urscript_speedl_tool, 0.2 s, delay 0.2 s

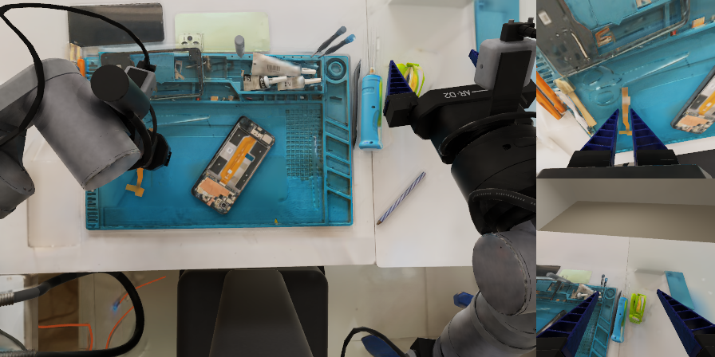R 239 489 150, -11 57 82, 99 -1 14, 103. L -172 685 46, 0 100 0, 96 0 -27, 23. Camera 699, 6 100 0, 100 -6 0

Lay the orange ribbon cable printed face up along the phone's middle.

speedl(in_tool([0.000, 0.000, 0.000, 0.00, 0.00, 0.00]), a=5) # right
rq_move(0) # right
speedl(in_tool([0.000, 0.000, 0.000, 0.00, 0.00, 0.00]), a=5) # left
rq_move(255) # left
